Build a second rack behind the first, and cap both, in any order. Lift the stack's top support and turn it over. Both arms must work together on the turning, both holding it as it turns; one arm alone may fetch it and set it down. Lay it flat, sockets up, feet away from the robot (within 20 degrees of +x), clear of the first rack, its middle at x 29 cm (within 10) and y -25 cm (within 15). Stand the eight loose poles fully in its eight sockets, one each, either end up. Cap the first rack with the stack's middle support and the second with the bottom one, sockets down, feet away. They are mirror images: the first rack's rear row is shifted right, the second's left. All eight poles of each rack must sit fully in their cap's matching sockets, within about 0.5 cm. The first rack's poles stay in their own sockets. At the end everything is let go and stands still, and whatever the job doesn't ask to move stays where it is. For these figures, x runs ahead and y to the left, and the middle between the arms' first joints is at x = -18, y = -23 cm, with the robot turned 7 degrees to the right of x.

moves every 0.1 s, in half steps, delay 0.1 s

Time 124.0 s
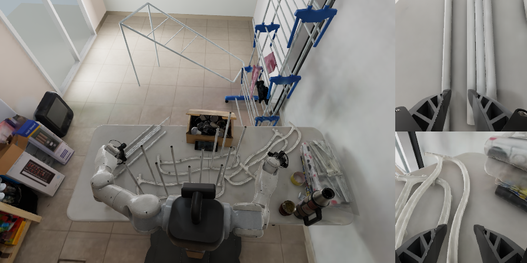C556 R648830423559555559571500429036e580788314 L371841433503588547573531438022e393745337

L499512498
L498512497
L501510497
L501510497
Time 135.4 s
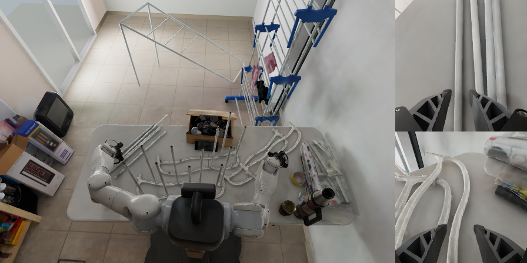C556 R648830423559555559571500429036e580788314 L366836432502587549573532440021e391743335

hold
L504500495500496496500e498502497
L510498490496492484500e499508494
L513500486495490482500e500510493
L501500495498494492500e500506496
L502502496
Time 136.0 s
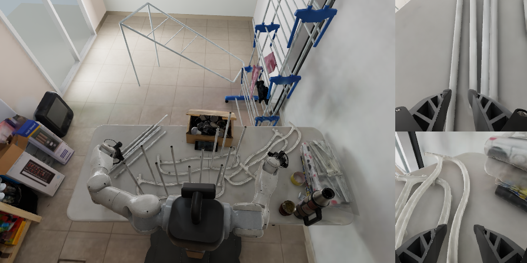C556 R648830423559555559571500429036e580788314 L368835431507588547578525443021e391744334

hold
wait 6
L501502502
L503504505
L506506506
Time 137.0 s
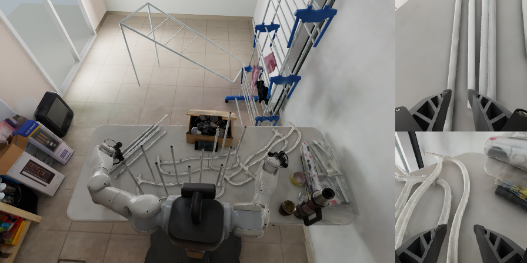C556 R648830423559555559571500429036e580788314 L368836431507588547578524443021e391745334

L506506506
L503506505
L503508505
L502506503
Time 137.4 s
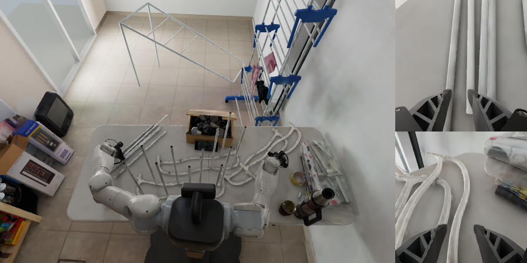C556 R648830423559555559571500429036e580788314 L369837432508588547578524443021e392746335

L502506503
L503506505
L506508506
L505506504500502500500
